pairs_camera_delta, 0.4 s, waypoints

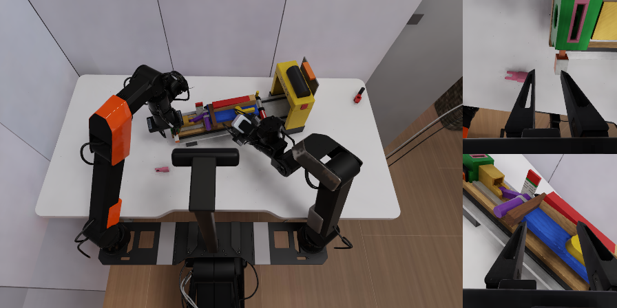R -3 -118 911, -68 -55 48, 61 -79 -5, 55. L -203 -65 918, -1 47 88, 96 -25 14, 28. Camera 896, 2 -46 -89

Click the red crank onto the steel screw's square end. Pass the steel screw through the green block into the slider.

R: position x=+154 y=-28 z=-67 rotation rx=-8.2 ry=+5.7 rz=+24.3 grip=-5 | L: position x=-153 y=-2 z=+18 rotation rx=+0.2 ry=-8.3 rz=-12.7 grip=+20
